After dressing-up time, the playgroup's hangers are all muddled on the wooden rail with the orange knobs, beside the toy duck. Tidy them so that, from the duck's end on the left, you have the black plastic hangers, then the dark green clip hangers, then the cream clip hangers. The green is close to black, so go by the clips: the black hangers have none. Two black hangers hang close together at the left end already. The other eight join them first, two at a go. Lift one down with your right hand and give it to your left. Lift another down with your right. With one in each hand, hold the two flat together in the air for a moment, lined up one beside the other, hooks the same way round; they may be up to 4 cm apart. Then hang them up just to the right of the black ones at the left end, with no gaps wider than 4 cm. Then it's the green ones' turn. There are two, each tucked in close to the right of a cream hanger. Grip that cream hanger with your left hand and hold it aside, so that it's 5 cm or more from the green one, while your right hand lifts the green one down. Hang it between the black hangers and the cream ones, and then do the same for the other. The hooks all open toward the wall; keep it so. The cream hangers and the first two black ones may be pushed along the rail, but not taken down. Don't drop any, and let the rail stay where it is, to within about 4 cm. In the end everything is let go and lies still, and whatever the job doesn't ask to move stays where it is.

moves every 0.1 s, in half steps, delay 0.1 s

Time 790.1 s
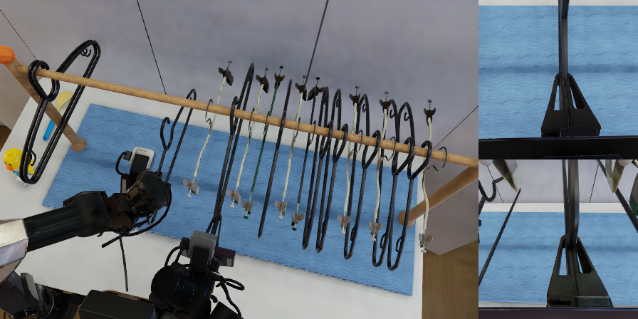C565 R491687303521519596598501478004 L455702333517565574597500477004

R496500474508502498498
R490508467506498499498
R488514466508498498498
R491538471504498499498
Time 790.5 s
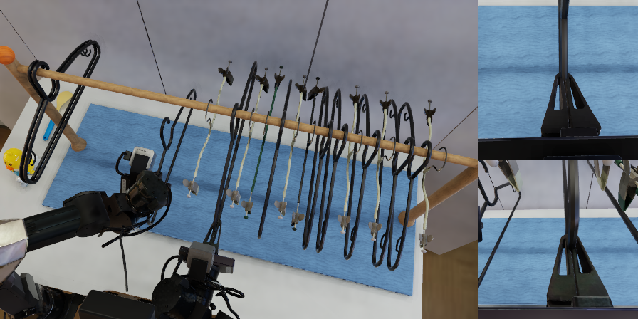C565 R491687299523512597597501477004 L455702333517565574597500477004

R491562478498498499498
R495582487493500497498
R494594493493500497498
R499596504489500498498
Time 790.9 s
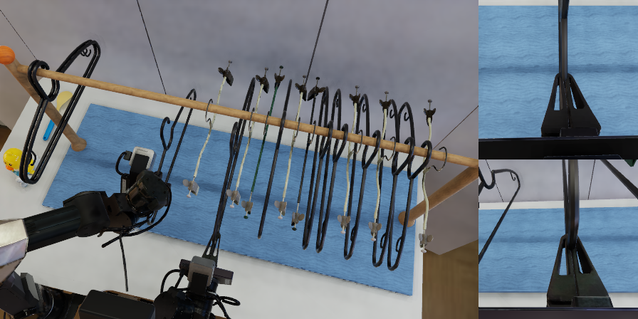C565 R490700295523514596597503477004 L455702333517565574597500477004

R503594512485498499498
R502586518485500499498
R503582520485502499498
R468554522489502498498
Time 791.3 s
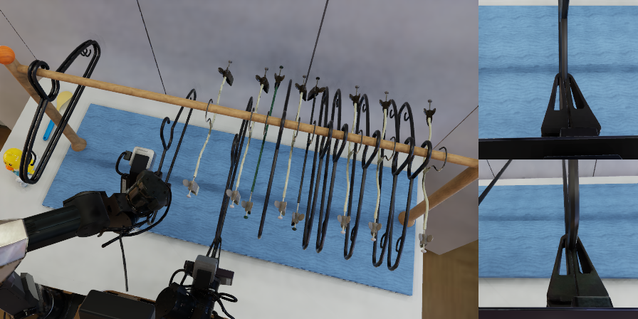C565 R490715297521522595597502478004 L455702333517565574597500477004

R436524523
R402504529
R388498532
R385500533
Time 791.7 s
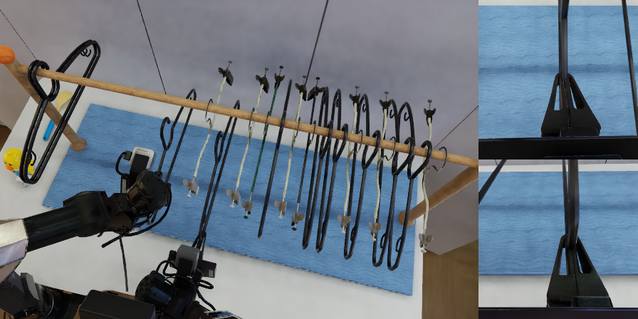C565 R478720303523525594597500476004 L455702333517565574597500477004

R385500533
R411500523
R436500517
R469500507
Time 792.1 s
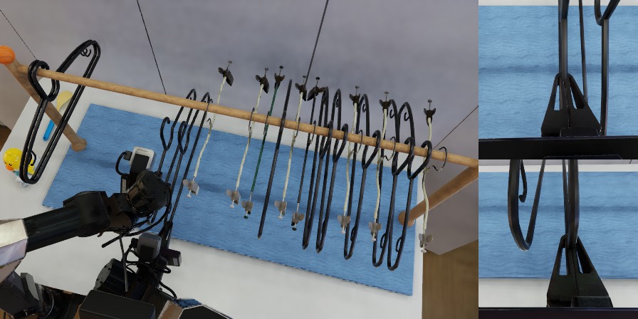C565 R459720308522526594597500477004 L455702333517565574597500477004

R486498501
R495502497
R495502497
R497502497
